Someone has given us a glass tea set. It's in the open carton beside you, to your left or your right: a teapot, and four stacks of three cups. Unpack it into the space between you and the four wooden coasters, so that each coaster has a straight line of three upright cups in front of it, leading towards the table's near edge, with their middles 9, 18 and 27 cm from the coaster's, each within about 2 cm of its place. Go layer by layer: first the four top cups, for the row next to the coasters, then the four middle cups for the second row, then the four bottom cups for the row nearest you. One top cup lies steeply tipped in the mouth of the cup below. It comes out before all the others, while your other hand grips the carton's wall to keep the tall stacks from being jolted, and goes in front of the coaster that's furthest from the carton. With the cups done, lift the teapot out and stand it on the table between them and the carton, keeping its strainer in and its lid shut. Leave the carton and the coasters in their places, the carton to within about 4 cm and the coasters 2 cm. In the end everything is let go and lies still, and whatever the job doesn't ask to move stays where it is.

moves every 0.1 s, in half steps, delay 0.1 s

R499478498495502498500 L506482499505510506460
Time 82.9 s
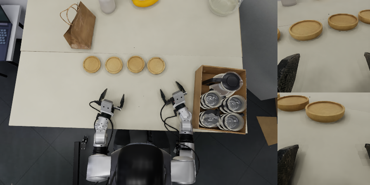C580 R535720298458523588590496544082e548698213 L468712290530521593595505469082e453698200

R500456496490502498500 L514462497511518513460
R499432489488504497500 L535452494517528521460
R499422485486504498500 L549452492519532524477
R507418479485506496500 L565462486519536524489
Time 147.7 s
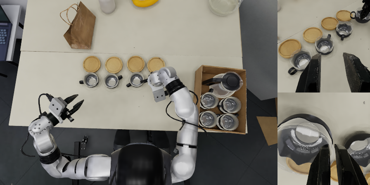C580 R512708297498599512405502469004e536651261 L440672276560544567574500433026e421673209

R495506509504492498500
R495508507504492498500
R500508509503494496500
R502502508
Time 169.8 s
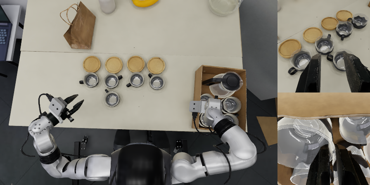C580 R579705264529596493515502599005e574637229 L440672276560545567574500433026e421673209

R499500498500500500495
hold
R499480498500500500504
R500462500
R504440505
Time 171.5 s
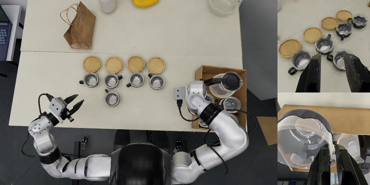C580 R558685276532595493506505600004e562627242 L440672276560545567574500433026e421673209

R430518521502502504500
R431522523504500505500
R431524523506500504500
R433526522506500504500
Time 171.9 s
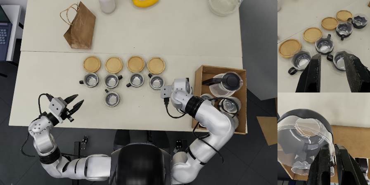C580 R546690279532594492505507600004e554629250 L440672276560545567574500433026e421673209

R434528521506502504500
R436528520506502504500
R434528519506500504500
R434528519506500504500
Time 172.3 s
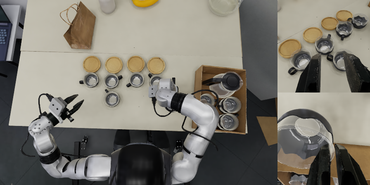C580 R534697281531595493502507600004e545635257 L440672276560545567574500433026e421673209

R438528519506502504500
R459516516505502502500
R471514514507504501500
R477516511505502502500
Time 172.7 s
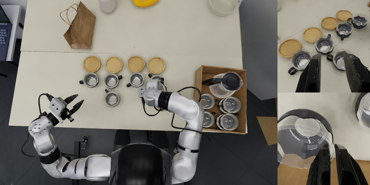C580 R524703283530595495501505600004e537641260 L440672276560545567574500433026e421673209

R476522510
R482514513
R488506512506502499500
R493504512506502499500
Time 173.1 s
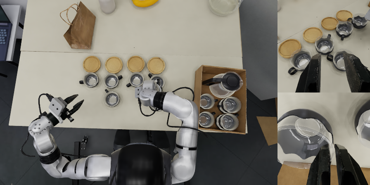C580 R520707283530595495501505600004e534645261 L440672276560545567574500433026e421673209

R496506511
R498508510
R496508511
R495508509
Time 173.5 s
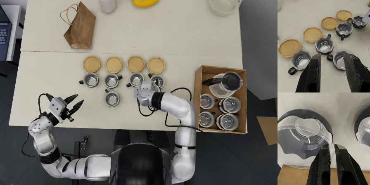C580 R519710283530595495501505600004e532647261 L440672276560545567574500433026e421673209

R498506510
R498500510
R500496509e497488499
R500494509e497486499
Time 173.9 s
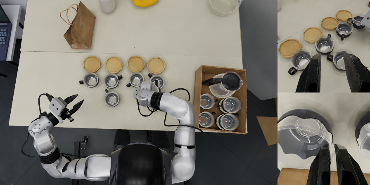C580 R519712283530595496501504600004e532648261 L440672276560545567574500433026e421673209

R501492506
R504492507
R502492508
R502492508
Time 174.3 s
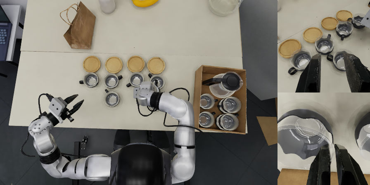C580 R518712283530595495501505600004e531647261 L440672276560545567574500433026e421673209

R502492508
R502492508
R502492508
R502492508
R504492507
R504492507
R503494505
R503494505
R503494505
R503494505
R503494505
R503494505
R502496504
R502496504
R502496504
R502496504
R502496504
R502496504
R502506504503500501500
R502516504
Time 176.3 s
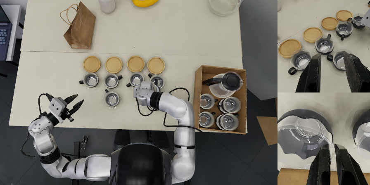C580 R518711284530595496501503600004e531647261 L440672276560545567574500433026e421673209

R502522504
R500520504
R498514505
R498510505
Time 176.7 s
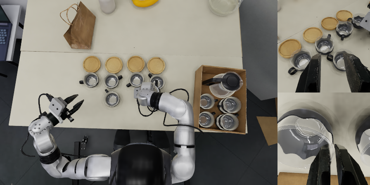C580 R519715284530595496502503600004e531650261 L440672276560545567574500433026e421673209

R500504504
R500504504
R499504503503498501523
R499502503503498501523
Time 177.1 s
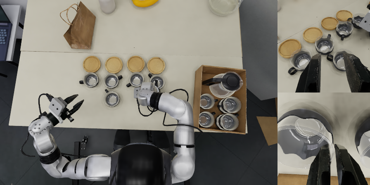C580 R519716284530595497502503600008e531650261 L440672276560545567574500433026e421673209

R498500501501500502515
hold
hold
hold
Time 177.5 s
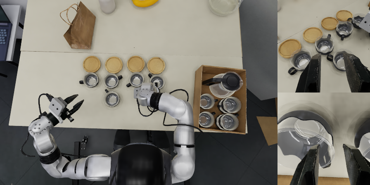C580 R519716284529596497501502600026e531650261 L440672276560545567574500433026e421673210

hold
R501476502 L514492502499512507500
R501452502 L530484501497524512500
R514434502500492500500 L552496501497534517500
R525436497496486500500 L567516501494534514500
R546448498496482500500 L578532500494534514500
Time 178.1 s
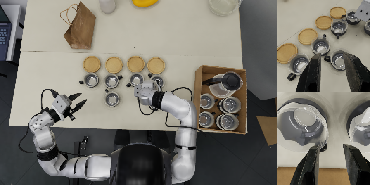C580 R520707286529596500500500600026e534644261 L446671277564550558565505424026e419669213

R557460499495478498500 L580536499494532514500
R568470503495476498500 L576540496495530513500e498486523
R571476503495474498500 L577540494494530514500e498482528
R570478502495474498500 L577538494495530513500
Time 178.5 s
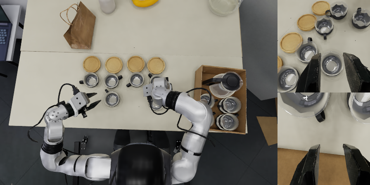C580 R531700286528596501490502599026e544636257 L459677276569558544549508413026e419667218

R572478503497474499500 L579536493495530513500
R571478499496474497500 L575540490494530516500
R572480498496474497500 L575542486491530518500
R570482497496472497500 L574546482488530517500
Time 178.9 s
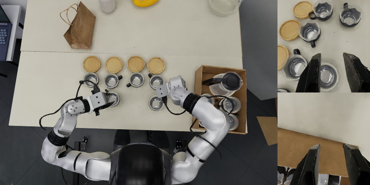C580 R544695287528596503478503597026e554631251 L473682276570565531531512406026e420665226

R572484496496472497500 L571548481488528517500
R574484493496474497500 L571548481490528516500
R574486493496474497500 L568548485492526520500
R574490493499474498500 L566544486493526521500
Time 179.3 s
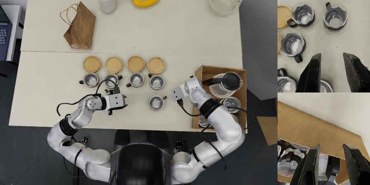C580 R557692286527596506464504593026e563630243 L487688273568572515511510401026e425665238

R574492493499472498500 L566544486495526522500
R574496493499474498500 L565540488497524521500
R576498492498474496500 L565540488497524521500
R576500487499474498500 L565536488497524521500
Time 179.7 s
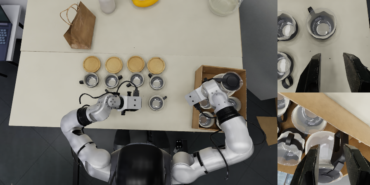C580 R571690284526596510452503588026e569632235 L500695269561579501492507401026e435666251

R575502486499474498500 L565536491497524521500
R575504481499474498500 L565534491499524521500
R571506481499476498500 L558536492499522521500
R548504485497484499500 L542522495502518513500
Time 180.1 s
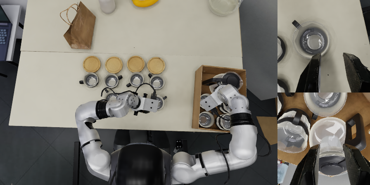C580 R584690282524596515440502580026e572634231 L512701266551586490476503403026e448666259

R540506487497486499500 L525520501503514510500
R535508490498486501500 L518516505504512507500
R538508486497488499500 L519514502503512505500
R532508489497490499500 L519510502504510505500
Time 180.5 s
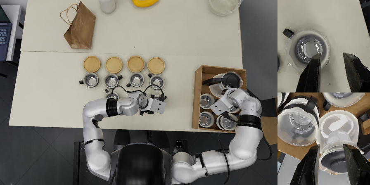C580 R592691280523596518434502575026e573635230 L516706265544589485468499405026e455665261

R521506492497492499500 L514502502504508503500
R514510493498494501500 L511496504504504500500
R511512495498494501500 L507492505
R513514494497494499500 L509492505505502497500
